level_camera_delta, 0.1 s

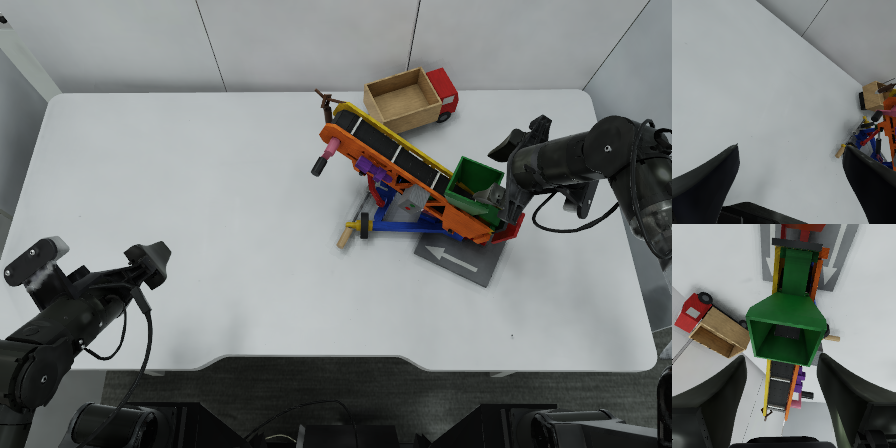R 214 617 343, -37 87 34, -39 19 -90, 60. L -272 590 197, 11 72 69, 82 -45 34, 90. Camera 847, -2 92 40, 100 2 0

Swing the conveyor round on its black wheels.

R502484498514481493518 L500500500500500500501
